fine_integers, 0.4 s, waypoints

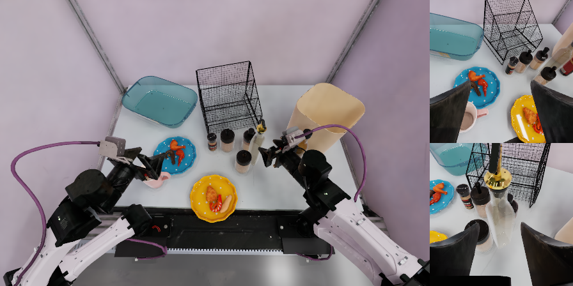R 246 -160 212, 86 49 -14, 49 -87 -2, 60. L 167 224 310, 93 -36 -10, -34 -92 19, 86. Camera -124 8 849, 51 3 -86, 1 -100 -3
24605,-15982,21229,-20808,-5286,-17943,5996,16695,22388,31021,20823,-1841,18160,8560

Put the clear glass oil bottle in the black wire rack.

24865,-15848,22326,-20281,-5355,-18406,5970,16695,22388,31022,20822,-1841,18161,8560
